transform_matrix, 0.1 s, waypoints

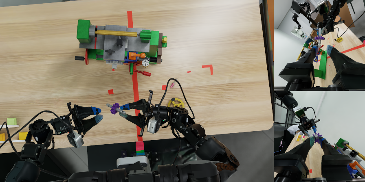R 213 49 287, 19 95 24, 86 -28 42, 12. L 210 121 276, 20 -98 -9, -66 -7 -75, 25. Camera 175 0 1470, 8 -1 -100, -9 -100 0
right matrix: -0.469 0.862 0.194 0.213 -0.122 -0.281 0.952 0.049 0.875 0.422 0.236 0.287; gripper: 0.012
left matrix: -0.726 -0.657 0.204 0.210 -0.210 -0.072 -0.975 0.121 0.655 -0.750 -0.086 0.276; gripper: 0.025

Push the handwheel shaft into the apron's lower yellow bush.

right matrix: -0.402 0.898 0.180 0.206 -0.196 -0.276 0.941 0.045 0.894 0.343 0.287 0.288; gripper: 0.000
left matrix: -0.743 -0.642 0.187 0.210 -0.156 -0.105 -0.982 0.123 0.651 -0.759 -0.022 0.273; gripper: 0.026
